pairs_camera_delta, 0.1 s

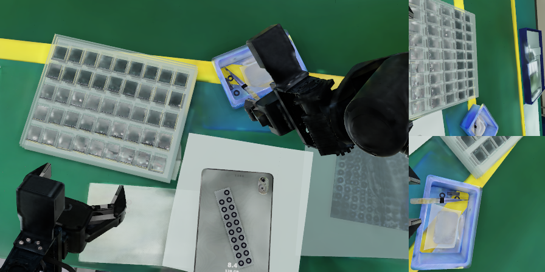R 102 -63 854, -26 -18 95, 83 -54 12, 43. L -174 57 767, 23 -63 74, 96 28 -5, 107. Camera 912, 0 -22 -97

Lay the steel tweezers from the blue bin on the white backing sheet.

R: position x=-4 y=-1 z=+15 rotation rx=+0.0 ry=-0.4 rz=-1.3 grip=+1
